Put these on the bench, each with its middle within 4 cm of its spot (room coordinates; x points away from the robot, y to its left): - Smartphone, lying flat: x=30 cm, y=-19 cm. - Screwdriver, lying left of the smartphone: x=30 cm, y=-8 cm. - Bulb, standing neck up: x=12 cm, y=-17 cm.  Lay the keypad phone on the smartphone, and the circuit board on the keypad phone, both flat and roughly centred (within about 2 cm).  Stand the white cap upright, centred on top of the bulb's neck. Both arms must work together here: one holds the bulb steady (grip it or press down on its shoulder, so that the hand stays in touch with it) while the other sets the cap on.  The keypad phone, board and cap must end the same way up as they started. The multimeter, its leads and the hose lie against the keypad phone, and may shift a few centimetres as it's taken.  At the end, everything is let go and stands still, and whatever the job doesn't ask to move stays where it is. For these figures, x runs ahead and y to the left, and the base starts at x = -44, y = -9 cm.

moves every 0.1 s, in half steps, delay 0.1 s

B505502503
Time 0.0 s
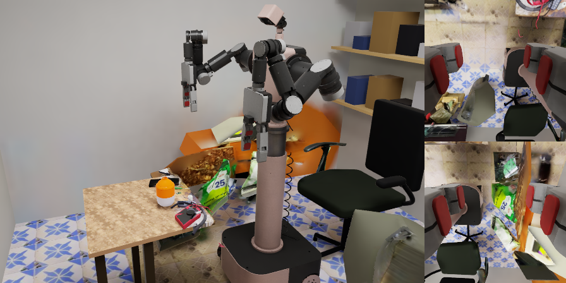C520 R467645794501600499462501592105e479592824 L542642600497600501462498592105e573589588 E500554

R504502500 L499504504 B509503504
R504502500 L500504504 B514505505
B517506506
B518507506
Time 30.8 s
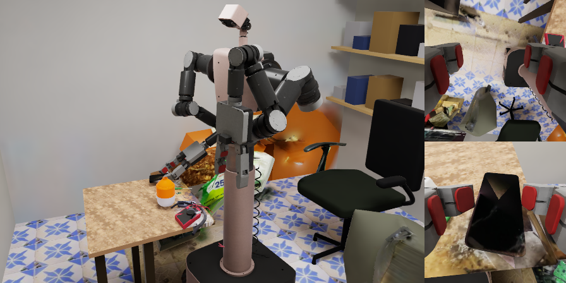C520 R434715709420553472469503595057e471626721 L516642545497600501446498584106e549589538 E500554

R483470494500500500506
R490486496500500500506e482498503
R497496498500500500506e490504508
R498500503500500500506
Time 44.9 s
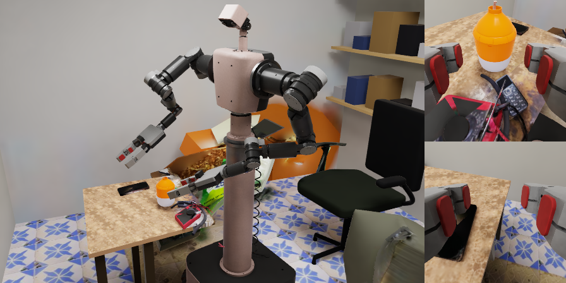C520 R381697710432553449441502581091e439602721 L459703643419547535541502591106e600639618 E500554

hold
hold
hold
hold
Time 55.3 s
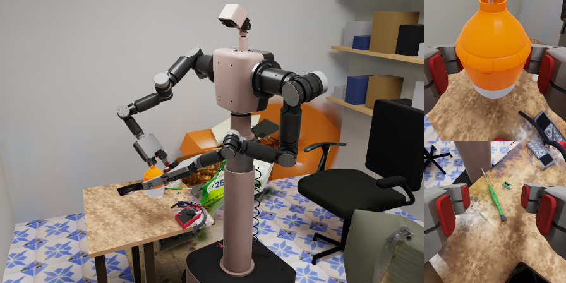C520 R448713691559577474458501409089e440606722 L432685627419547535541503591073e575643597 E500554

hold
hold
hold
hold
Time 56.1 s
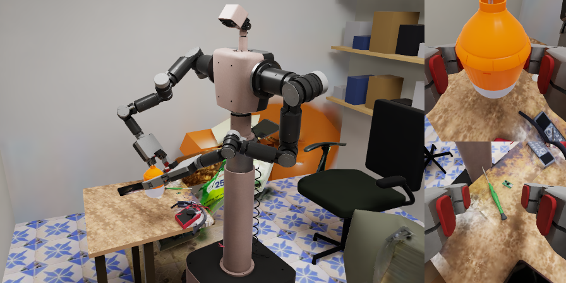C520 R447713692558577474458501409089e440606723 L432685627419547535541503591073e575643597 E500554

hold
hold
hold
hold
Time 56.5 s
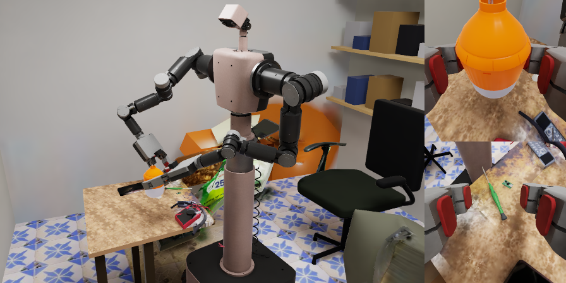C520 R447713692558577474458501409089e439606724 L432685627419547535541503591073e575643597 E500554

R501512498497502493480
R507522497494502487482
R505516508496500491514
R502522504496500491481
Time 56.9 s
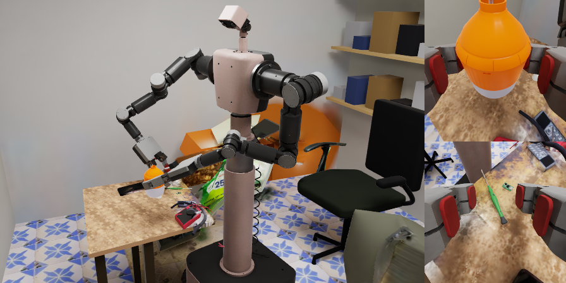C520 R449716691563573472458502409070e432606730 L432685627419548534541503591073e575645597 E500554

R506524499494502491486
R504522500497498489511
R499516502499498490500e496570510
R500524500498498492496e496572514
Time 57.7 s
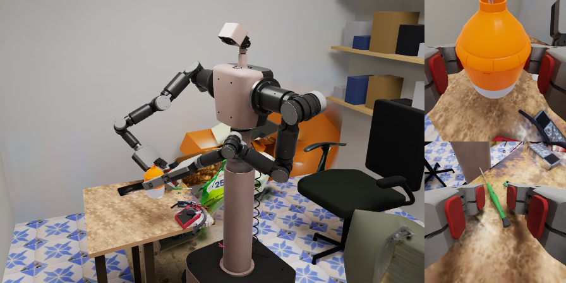C520 R451722690570564468458502409031e429624736 L432685627419548534541503591073e570661598 E500554

R500506500
R501506498500500500509
R501504498
R502504501
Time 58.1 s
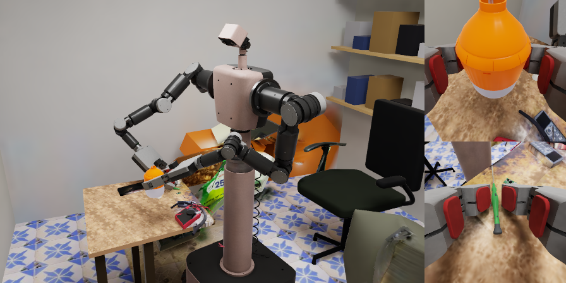C520 R451724690570565469458501409015e428626736 L432685627419548534541503591073e570662598 E500554

R502488501500500500505
R502470501
R507454500
R507454504503502499500
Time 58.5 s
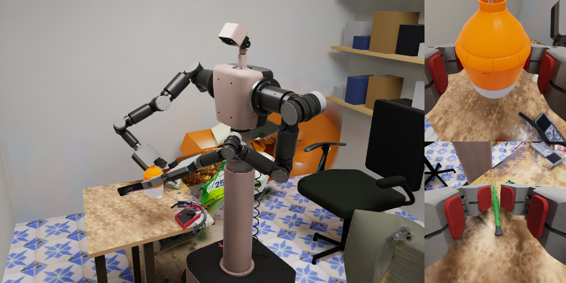C520 R451721691570565469458502409015e428622736 L431684627419547535541503591073e570661598 E500554

R513460498500502500500e445374517
R518466502e435370525 Le493508503
R520466517e453390527
R511472505e482446514
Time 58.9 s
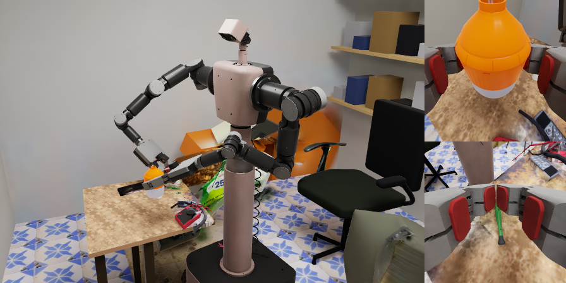C520 R454714691570565469458503409014e422606737 L432685627419548534541503591073e572657598 E500554

R503492499
hold
hold
hold
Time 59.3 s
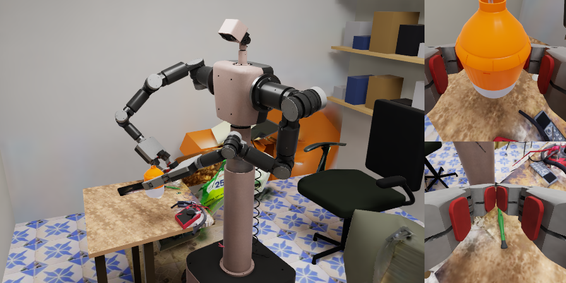C520 R456712692570564469458503409013e420600738 L432685627419548534541503591073e572657598 E500554

hold
hold
hold
hold
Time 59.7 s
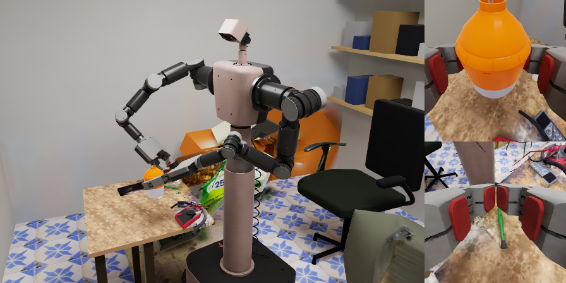C520 R455711692570564469458503409013e420600738 L432685627419548534541503591073e572657598 E500554

hold
hold
hold
hold
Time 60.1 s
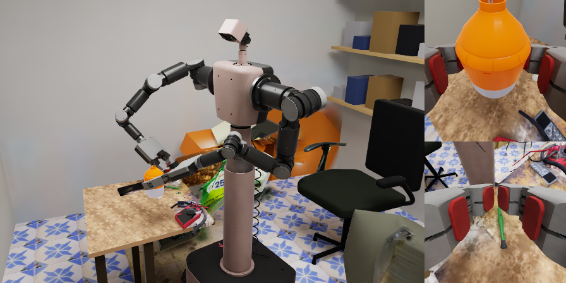C520 R455711692570564469458503409015e420600738 L432685627419548534541503591073e572657598 E500554

hold
hold
hold
hold
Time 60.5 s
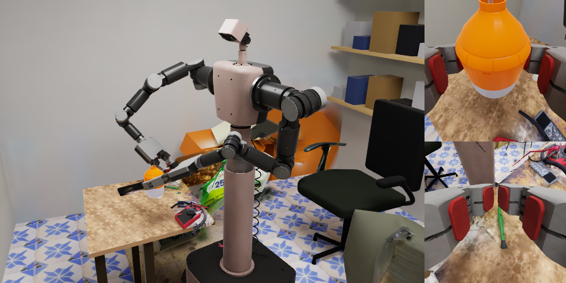C520 R455711692570564469458503409016e420600738 L432685627419548534541503591073e572657598 E500554

hold
hold
hold
hold
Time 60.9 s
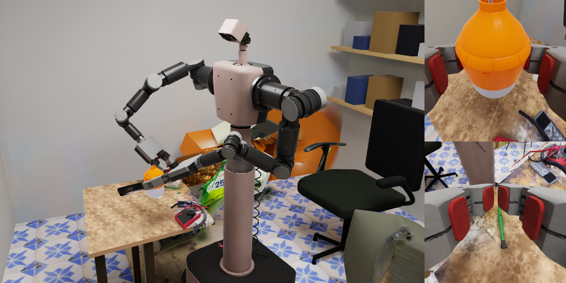C520 R455711692570564469458503409016e420600738 L432685627419548534541503591073e572657598 E500554

hold
hold
hold
hold
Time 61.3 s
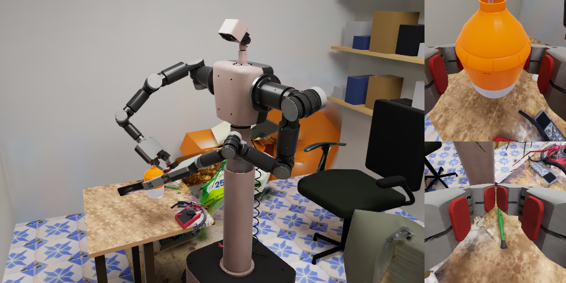C520 R455711692570564469458503409015e420600738 L432685627419548534541503591073e572657598 E500554

hold
hold
hold
hold
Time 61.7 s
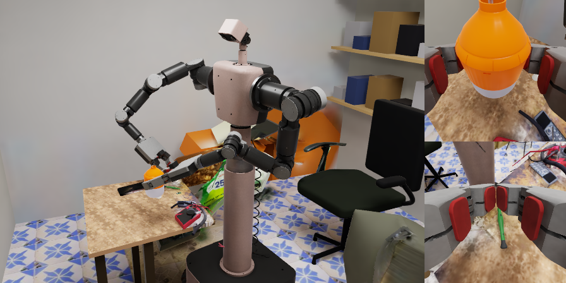C520 R455711692570564469458503409013e420600738 L432685627419548534541503591073e572657598 E500554

hold
hold
hold
hold
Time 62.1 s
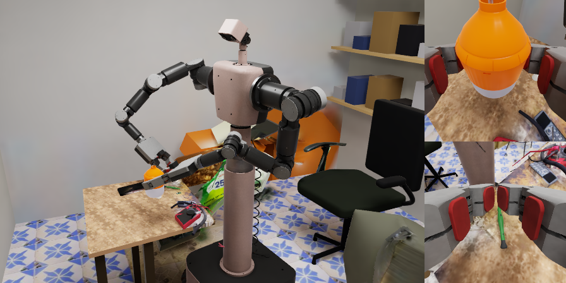C520 R455711692570564469458503409014e420600738 L432685627419548534541503591073e572657598 E500554

hold
hold
hold
hold
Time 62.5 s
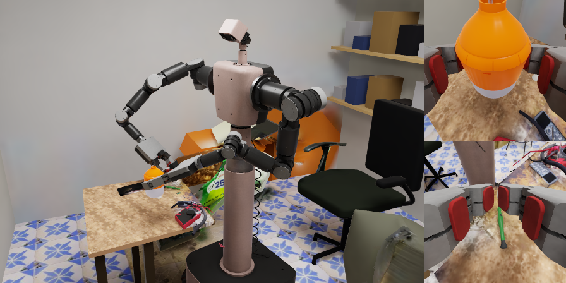C520 R455711692570564469458503409016e420600738 L432685627419548534541503591073e572657598 E500554

hold
hold
hold
hold
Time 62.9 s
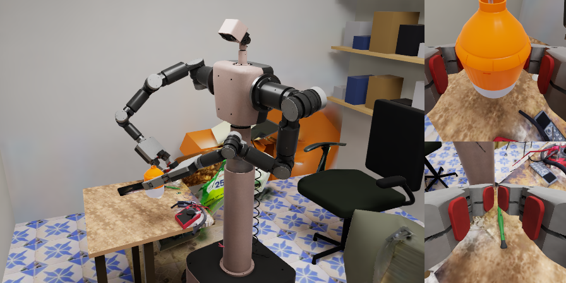C520 R455711692570564469458503409016e420600738 L432685627419548534541503591073e572657598 E500554

hold
R490510501497508498513
R481518504494516494515
R480520506495518492500
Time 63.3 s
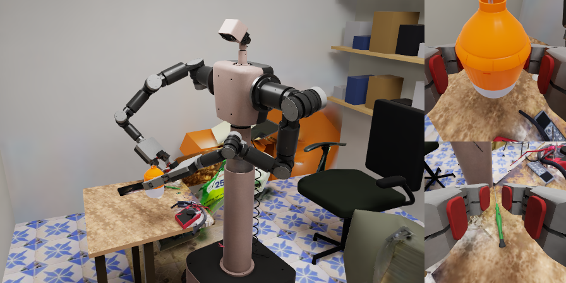C520 R454713692570563466455501411027e420602740 L432685627419548534540503591073e572657598 E500554

R488516504499512494500
R489514503499510494515
R486514503497512493519
R486518503497512493505
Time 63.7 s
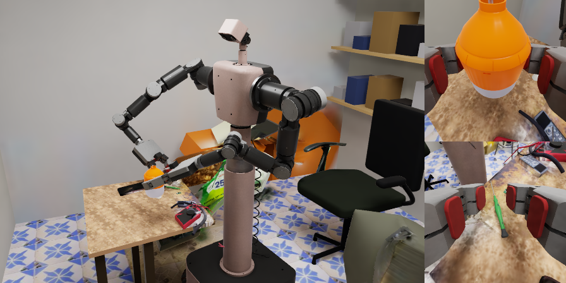C520 R450715693569559458447502416043e422612744 L432685627419548534541503591073e572657598 E500554

R489516503496512495500
R493514503496510495500e518542516
R492512505499508494500
R495512504500506496500
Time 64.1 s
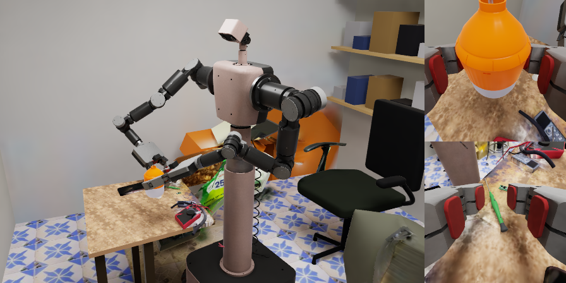C520 R448717692567555450440501420044e426623746 L432685627419548534541503591073e572657598 E500554

R496514500e509520520 Le501492498
R498510499e507522516 Le498498499
R509512508500498500507 Le496500500
R504508500
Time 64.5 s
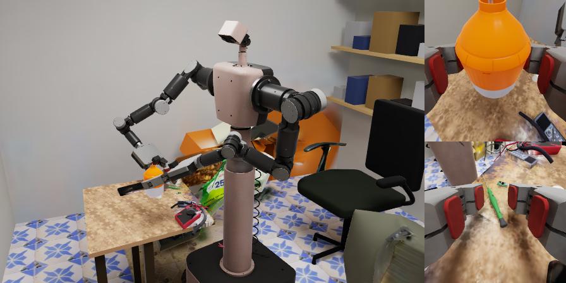C520 R448720692566554448438502422046e427628749 L432684627419547534541503591073e571659599 E500554

R503506499
R500506500
R500506500
R502506501
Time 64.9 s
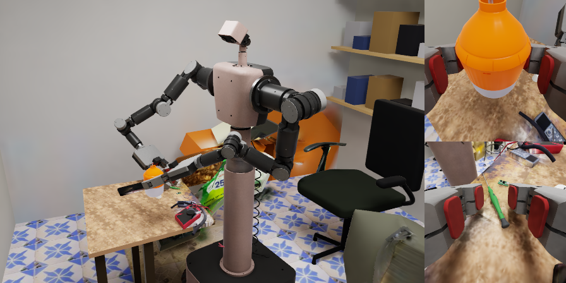C520 R448721692566554448438501422044e428630750 L432684627419547534541503591073e571659599 E500554

R502506501
R501506503499500497507
R499504502
R500510500 Le500498500
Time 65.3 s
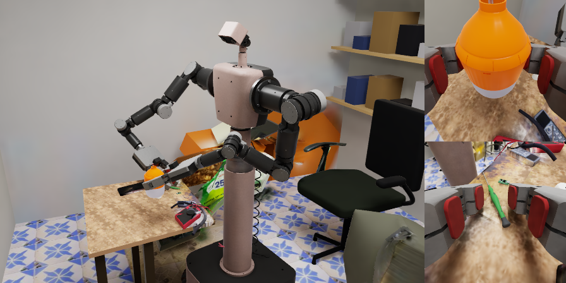C520 R448722692566554448438501422043e427631752 L432685627419548534541503591073e571660599 E500554

R501506498501500498505 Le503490499
R503508507e504496500 Le501490498
R501508506502500501489e511496493 Le504488498
R501504498500502500493e507506497 Le498498499
